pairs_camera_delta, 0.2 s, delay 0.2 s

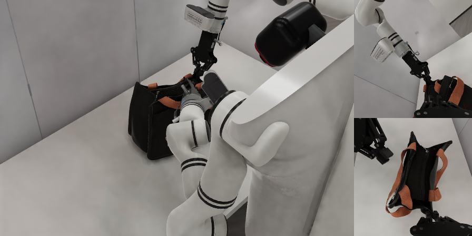R 68 -144 1468, -23 84 49, -67 -50 54, 12. L 44 -84 1318, 4 -36 93, 57 78 28, 12. Camera 1072, 0 -73 -68

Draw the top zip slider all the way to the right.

R: position x=+0 y=+0 z=+0 rotation rx=+0.0 ry=+0.0 rz=-0.1 grip=-12 | L: position x=-27 y=-2 z=-3 rotation rx=-9.8 ry=+1.7 rz=-13.1 grip=+1
